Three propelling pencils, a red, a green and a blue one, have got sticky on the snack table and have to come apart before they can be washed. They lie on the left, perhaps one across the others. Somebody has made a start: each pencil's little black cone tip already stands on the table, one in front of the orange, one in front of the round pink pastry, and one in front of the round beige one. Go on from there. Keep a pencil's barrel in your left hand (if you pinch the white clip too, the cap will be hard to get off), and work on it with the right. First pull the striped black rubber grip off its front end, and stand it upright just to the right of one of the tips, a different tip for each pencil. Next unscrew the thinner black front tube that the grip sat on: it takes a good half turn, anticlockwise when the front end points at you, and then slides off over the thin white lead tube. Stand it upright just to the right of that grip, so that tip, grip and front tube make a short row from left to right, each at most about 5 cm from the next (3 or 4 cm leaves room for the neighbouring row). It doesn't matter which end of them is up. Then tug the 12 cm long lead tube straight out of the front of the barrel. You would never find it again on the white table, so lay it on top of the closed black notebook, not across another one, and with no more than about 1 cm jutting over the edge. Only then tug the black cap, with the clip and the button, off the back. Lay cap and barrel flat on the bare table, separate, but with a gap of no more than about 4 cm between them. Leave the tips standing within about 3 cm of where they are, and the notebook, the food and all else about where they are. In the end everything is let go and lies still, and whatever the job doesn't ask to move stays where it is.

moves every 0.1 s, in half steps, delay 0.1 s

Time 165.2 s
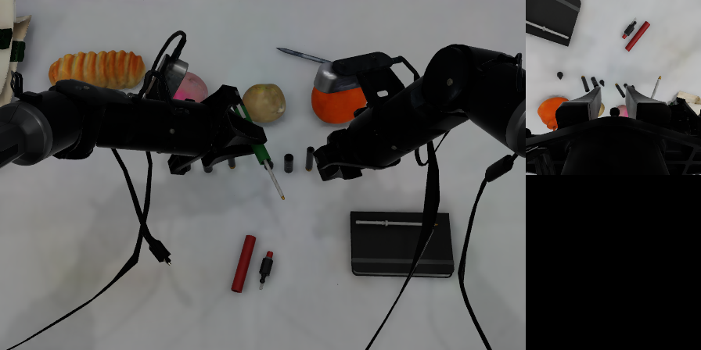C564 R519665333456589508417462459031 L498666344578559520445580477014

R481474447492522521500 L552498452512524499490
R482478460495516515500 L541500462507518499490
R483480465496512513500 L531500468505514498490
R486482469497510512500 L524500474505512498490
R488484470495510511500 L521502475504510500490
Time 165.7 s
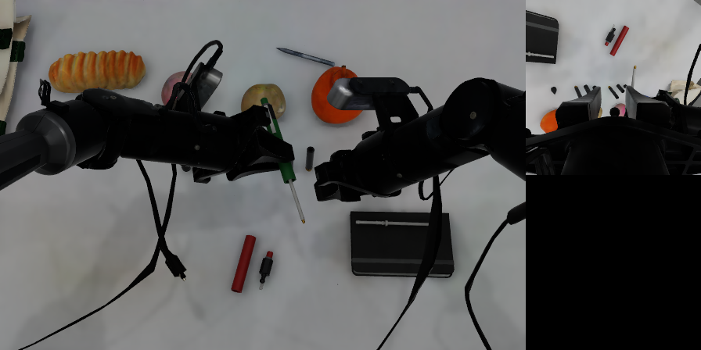C564 R518662325449585510416453472031 L506665338581557514444582490014

R488486474496508509500 L518502476503510499490
R489486477497508510500 L516504477501508498490
R490486480498506508500 L515504478501508498490
R490486480498506508500 L515504478502508501490
R490488480498506508500 L515504478502508501490
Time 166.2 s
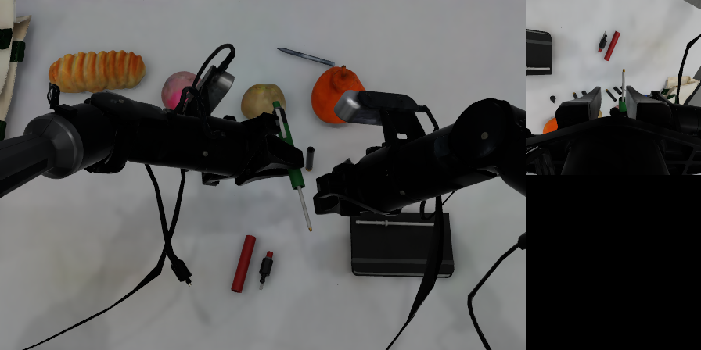C564 R517661320446583510417449478031 L509664335582556512444583494015

R490488484498506508500 L511504481500506500490
R491490491499504506500 L507504486
R492490494 L503504488
R493490497 L503504488
R493490497 L503504488
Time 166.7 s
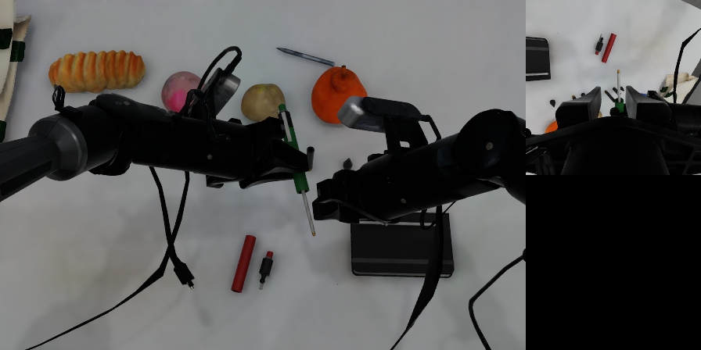C564 R517660319444582511418446481031 L510664334582556511444583496015

R493490497 L503504488
R493492497 L504504491
R496494498 L503504493
L502502496
hold
hold
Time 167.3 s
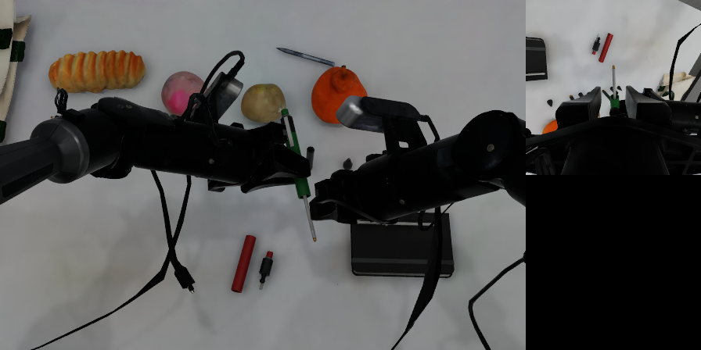C564 R516659318443581511418446481031 L510665333582556510444583496015

hold
R488516501501496498500
R476530504503494499500
R471542506503494499500
R470550508
R479542507
R487534505
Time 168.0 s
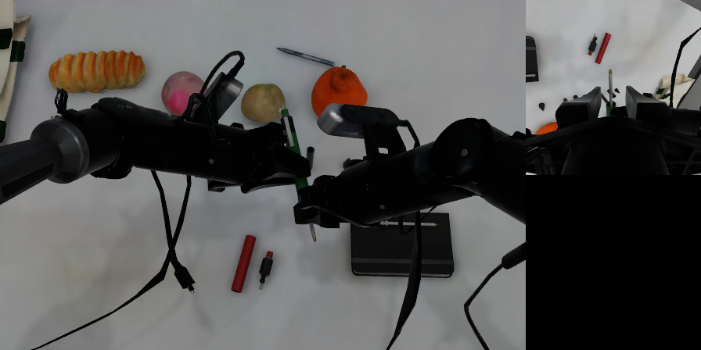C564 R511664319442581511419445479031 L510665333582556510444583496015

R495522502
R497516501
R500512500
R503512499
R503512499499498497468
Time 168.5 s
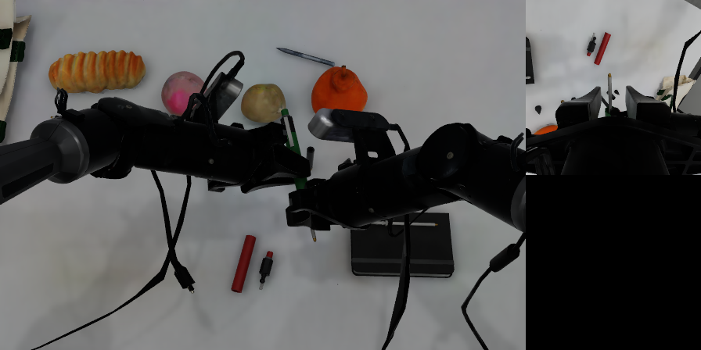C564 R510666319442581511419445478031 L510665333582556510444583496015

R503512499499498497468
R501510498499498497483
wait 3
R502506483494500499497
R501510465487500498497
R502514450484500497497
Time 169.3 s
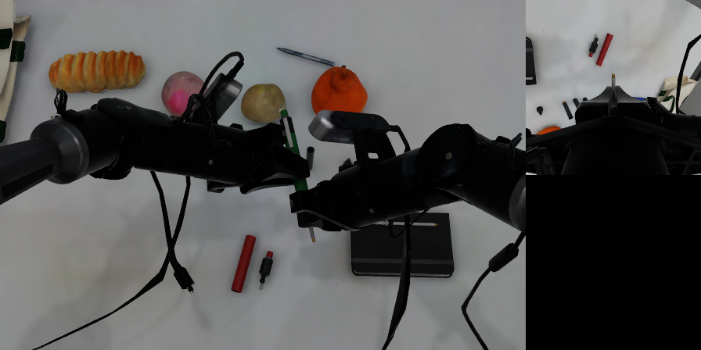C564 R510667319443581511419446478003 L510665333582556509444583496015

R503516439479500497497 L502496501
R505514444481498498497 L502494505
R503512453483496498497 L499492511
R501512456484496497497 L497492514
R500512458484496497497 L497494514
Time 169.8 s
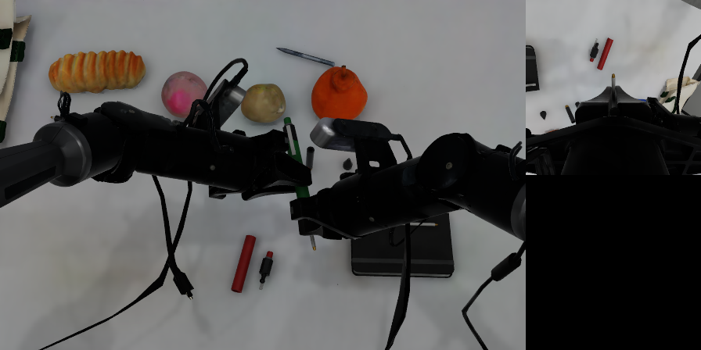C564 R510668317444582511418446481003 L511666331582557507444582496015

R500512458483496498497 L498494513
R500510458485494499497 L498494513
R503512444485494499497 L498494513
R505514429483494498497 L498494513
R504514422485494499497 L497496516
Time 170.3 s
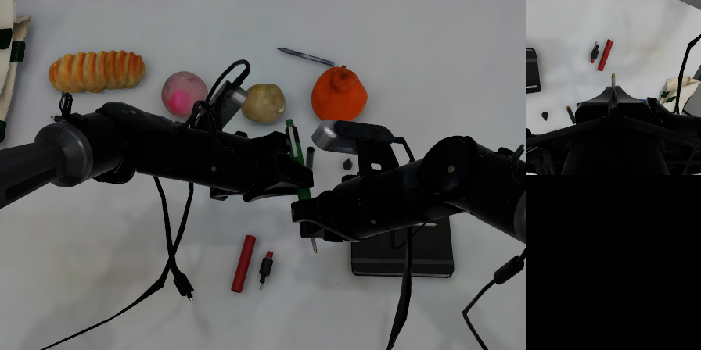C564 R511668315444582510418446483003 L511666330583556506444583496015

R506516427487494498497 L497496512
R508506461 L500500496
R506496492504504500497 L503504479496504500490
R500484518513506504497 L501516474495506502490
R499480526515508505497 L501516474494508504490
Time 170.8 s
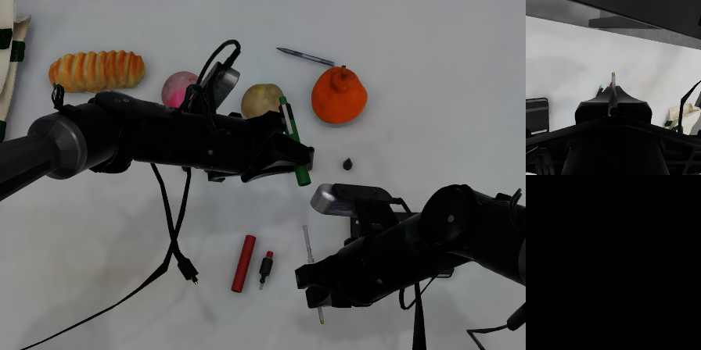C564 R512673296447584493417446485003 L510663336583555513445583497014

R499482526515506505497 L501516476495506502490
R498482528517508506497 L502512483496506503490
R498482528517508506497 L501510489
R499482530518508504497 L500506496
R497480539518508504497 L498504499
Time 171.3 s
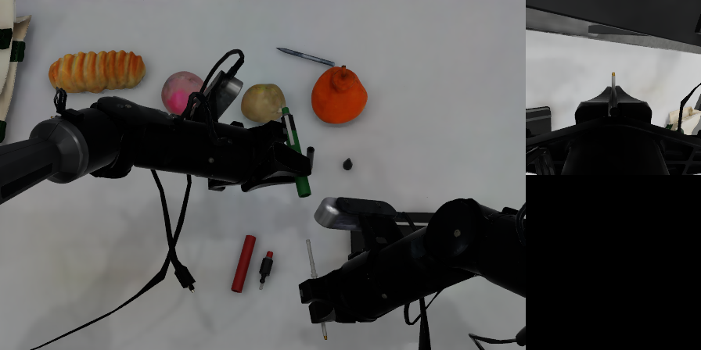C564 R513673292447584491417446487003 L510664333583556510444583497014

R496480545518508504497
R497482547520508505497
R497482547520508505497
R497482547520506505497
R494480548520506505497
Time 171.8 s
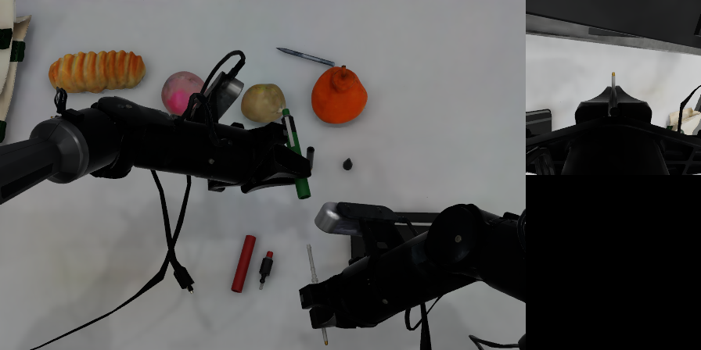C564 R513673291447584492417446487003 L510665333582556509444583497015

R494482544516506503497
R495486533512506503497
R498492519507504503497
R501496507
hold
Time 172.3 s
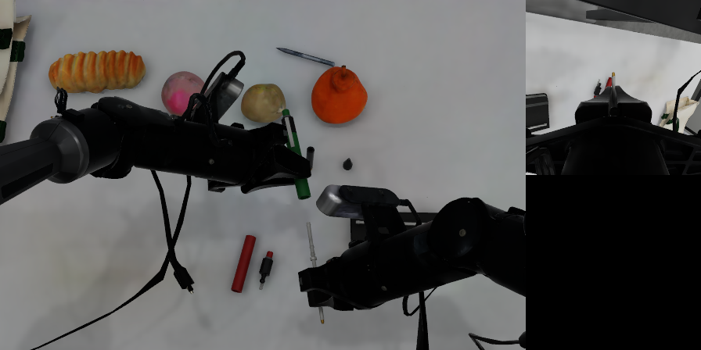C564 R513671297445583500418445485003 L510665333582556509444583497015

hold
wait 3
R506506478501496498497
R513510460502494496497
R519516474509482491497
R521522497516472485497
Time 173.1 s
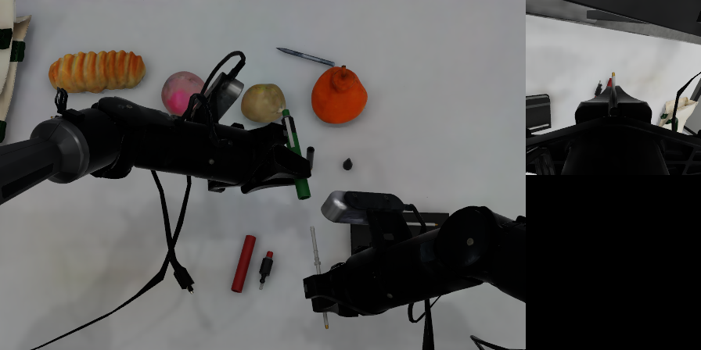C564 R514671294445584500418446483003 L510665333582556509444583497015

R524524520522464482497
R527528531523460480497
R529528536520460481497
R532530535520458481497
R533530534519458480497
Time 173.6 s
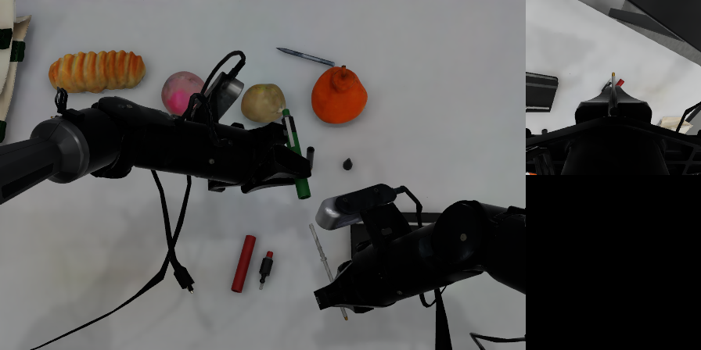C564 R519675299454589501420459457003 L510665333582556509444583497015

R535530533517456479497
R537530534515456478497
R540530533513456477497
R542528533513456477497
R544528533513456477497
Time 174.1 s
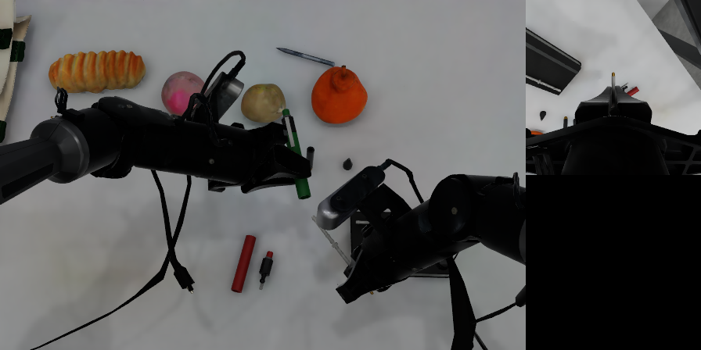C564 R526680306465594501431475432003 L510665333582556509444583497015

R546528533510456478497
R548530534509456478497
R550530535507456477497
R550528533507456477497
R553528532507456477497
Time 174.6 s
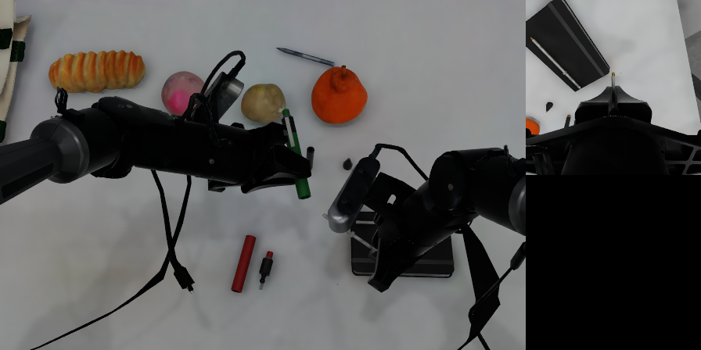C564 R534685314478598501452490413003 L510665333582556509444583497015

R555528533505456476497
R557532534502456477497
R559534533502454477497
R562544532501454476497
R562552532501454476497
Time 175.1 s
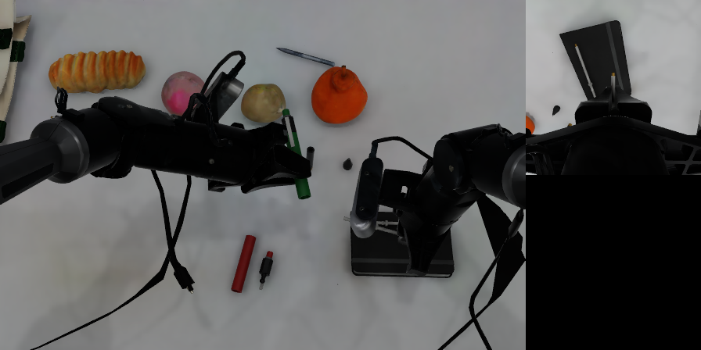C564 R545690321492600501479499402003 L510665333582556509444583497015

R548564525500466482497
R532574518499478488497
R514554511501488494497
R506530505502494496497
R504512502
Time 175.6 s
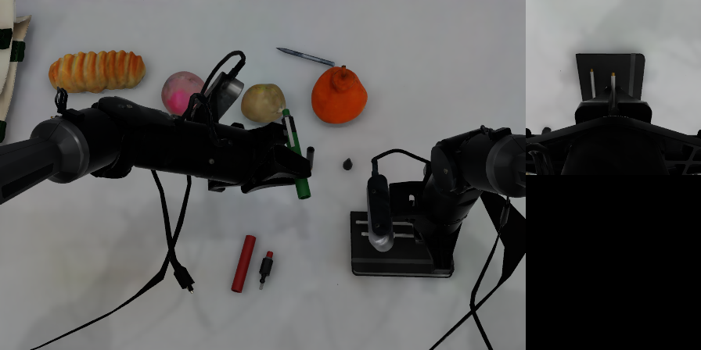C564 R552701324501600499496499400003 L510665333582556509444583497015

R503508499
R504514495
R504518495
R504522495
R503522495
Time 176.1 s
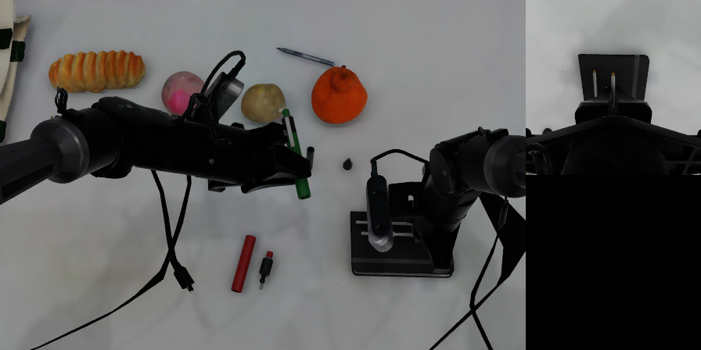C564 R552703325501600500497500400003 L510665333582556509444583497015

R503516495
R503512495
R503508495496498498514
R503506495496498498511
R503506495496498498507
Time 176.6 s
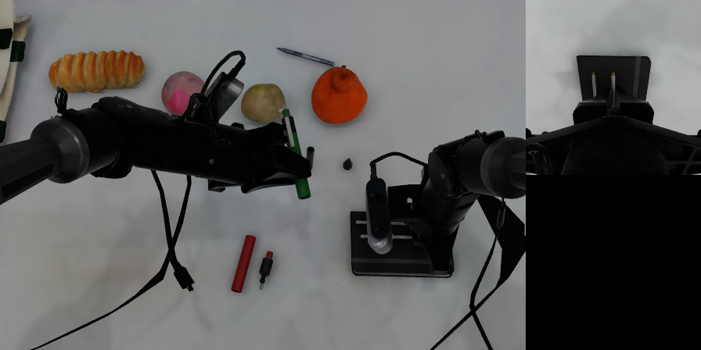C564 R553704325501600500497500400009 L510665333582556509444583497015

R502506496
R501504498
hold
R499472502502502501500
R496444503
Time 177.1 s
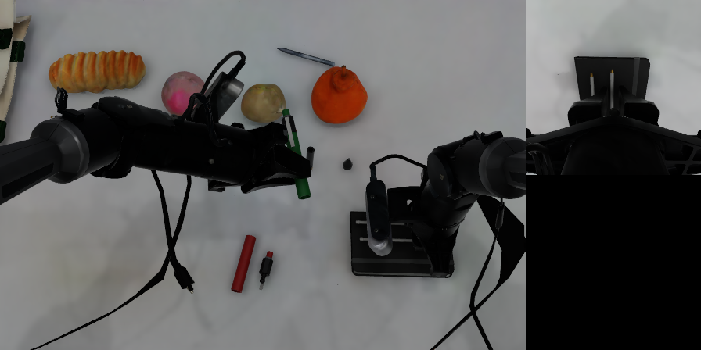C564 R553705324501600499498499400013 L510665333582556509444583497015

R484424506505518507526
R472414511509530513526
R463422513511542519514
R455432514509546522500
R455442514508548524500
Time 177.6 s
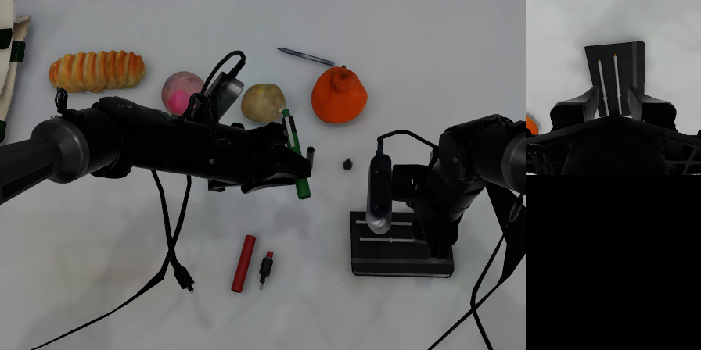C564 R550692326496600505483504401038 L510665333582556509444583497015

R454446513509546527500
R454448513509546527500
R455450514508546529500
R457452515507548528500
R457452515507548528500
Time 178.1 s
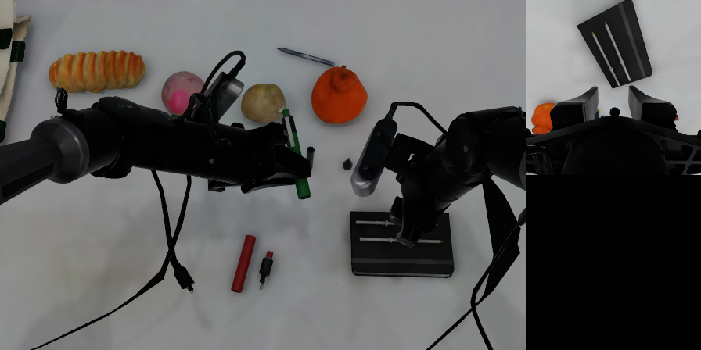C564 R542683329483598513454503411038 L510665333582556509444583497015

R460450514506546529500
R460448514505546531500
R463448513505546531500
R463448511504546533500
R466446510502546532500
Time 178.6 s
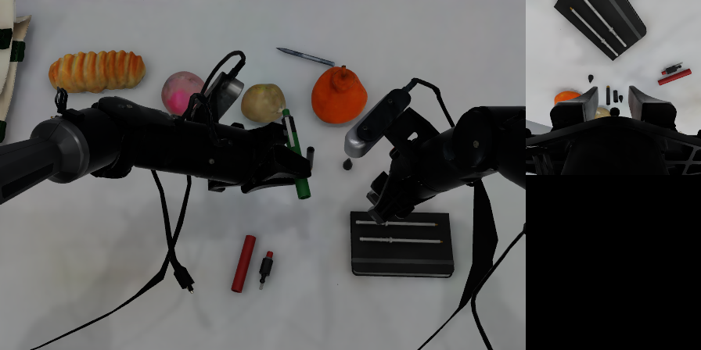C564 R535674332471593523429495430038 L510665333582556509444583497015

R466444510501544534500
R469444509501544534500 L504504497513510502490
R471442510500542536500 L506506496523520502490
R471442510499542535500 L507508495531528504490
R473440509498542537500 L507508495536532504490
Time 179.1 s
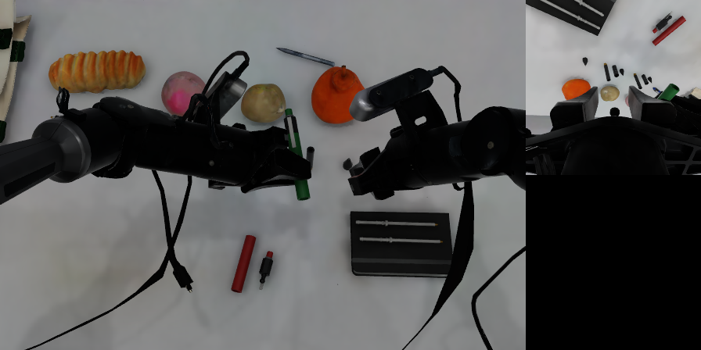C564 R530665334461586533414479453038 L511665333582556508443582505015

R473440509498542537500 L508508493536534504490
R475440510497540539500 L508508493537534502490
R481458506499528526500 L505506494526524501490
R484462506499524526500 L505506494523522502490
R484464506499524526500 L505506494523522502490
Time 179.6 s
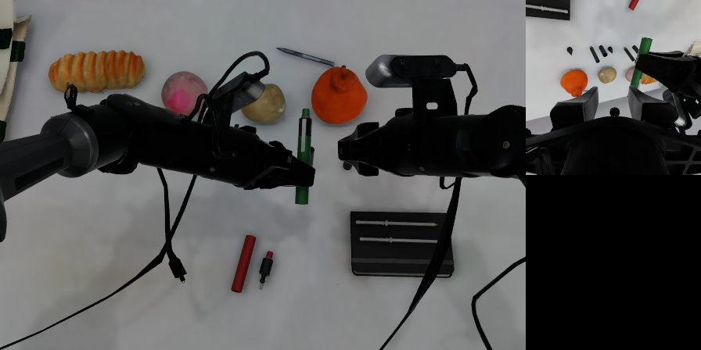C564 R526656337453578541412460475038 L512667332582557504446577534015

R481462506499524526500 L505506494523522502490
R482474509499520520500 L505504494520520501490
R484486510500512513500 L505504494518516500490
R486494511500508509500 L505502494515516501490
R485500513501506507500 L505504494513514500490
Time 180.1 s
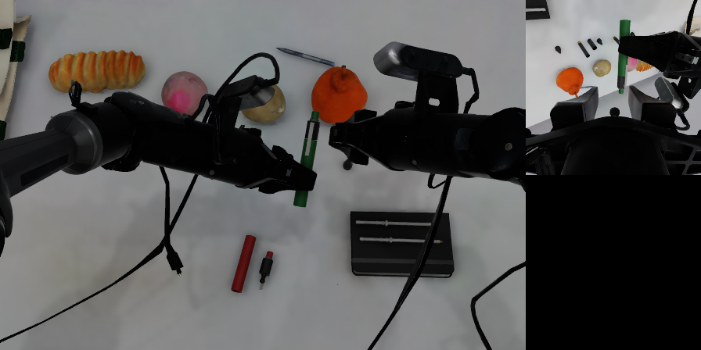C564 R523652338449573546415450486038 L512668331582557501450571550015

R484504515501506507500 L505502494513514500490
R484500515502506505500 L505502494512512499490
R488496510502504505500 L504502495509508500490
R492492507 L503500495504506500490
R493490505 L503500495
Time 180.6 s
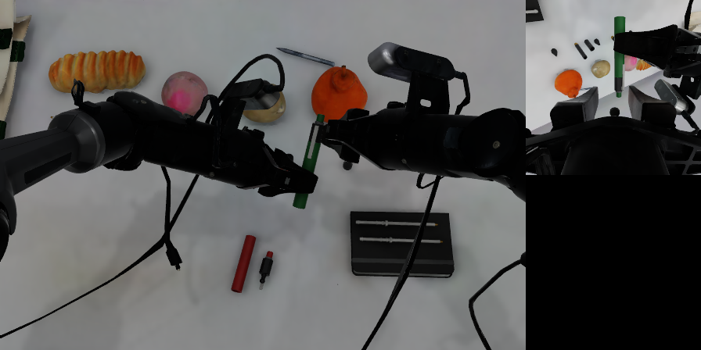C564 R521654339449573546416447489038 L512669331582557500454567558015

R493492505 L504500495
R495492506 L504500497
R497492505
R498496504 L502500496
hold
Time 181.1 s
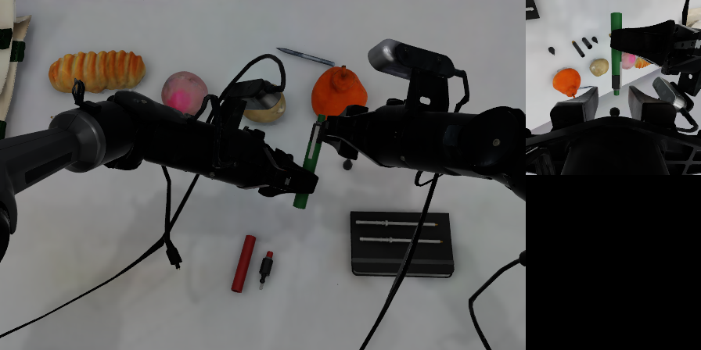C564 R521653340448572547416446490038 L513669331582557500454567559015

hold
hold
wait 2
R488510512
R476522522
R469532527
